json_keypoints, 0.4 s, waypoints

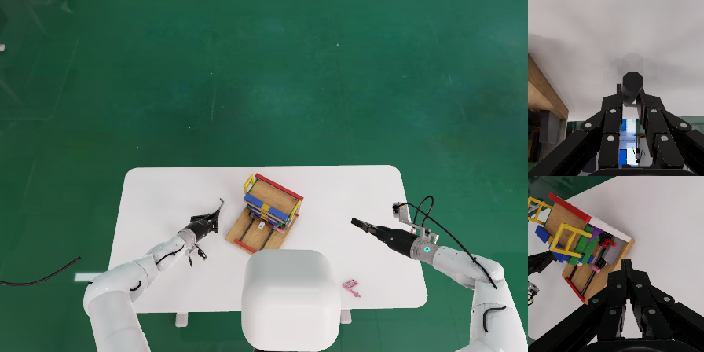R 532 -298 243, 55 58 -60, 15 -77 -62, 0. L 618 207 23, 64 -27 -72, 36 93 -3, 14. Camera 75 8 1393, 47 1 -88, 4 -100 1
{"right": {"points": [466.3, -368.0, 314.7, 530.8, -290.1, 249.4, 533.9, -305.6, 237.0]}, "left": {"points": [541.7, 238.9, 109.6, 624.6, 222.8, 22.7, 612.2, 190.6, 23.6]}}

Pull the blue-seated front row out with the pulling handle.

{"right": {"points": [466.4, -368.0, 314.9, 530.9, -290.1, 249.5, 533.9, -305.6, 237.1]}, "left": {"points": [548.8, 241.8, 132.0, 630.8, 219.2, 46.8, 623.6, 200.6, 47.1]}}
